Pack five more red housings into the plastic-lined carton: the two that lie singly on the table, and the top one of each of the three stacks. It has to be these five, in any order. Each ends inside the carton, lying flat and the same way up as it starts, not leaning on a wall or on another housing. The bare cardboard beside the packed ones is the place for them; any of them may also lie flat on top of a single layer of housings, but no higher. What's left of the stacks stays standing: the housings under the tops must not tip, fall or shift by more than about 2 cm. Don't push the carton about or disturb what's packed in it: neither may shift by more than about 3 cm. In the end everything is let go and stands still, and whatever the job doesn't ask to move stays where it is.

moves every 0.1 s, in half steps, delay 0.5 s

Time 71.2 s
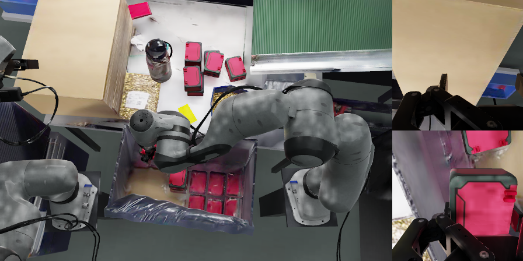C573 R462798317500600500465500406072e567676306 L363727372499588548400501497088e379683222

R494564479502488500490
R493564482502488500490
R494566489500488500490
R496566491500488500490
R495568493502494500490
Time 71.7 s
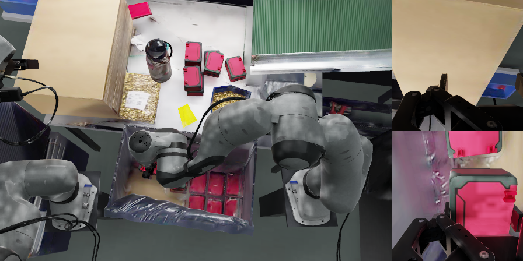C573 R460812306500600499477499403072e560682306 L363727372499588548400501497088e379683222

R497568495
R496538497
R498532502
R499532504
R500546500
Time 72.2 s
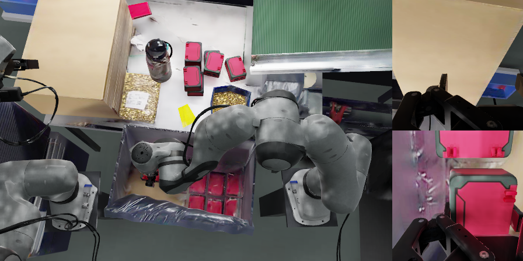C573 R459830302500600499487499401072e552692307 L363727372499588548400501497088e379683222

R496528499
R498514502
R500514502
R502524502
R498520502
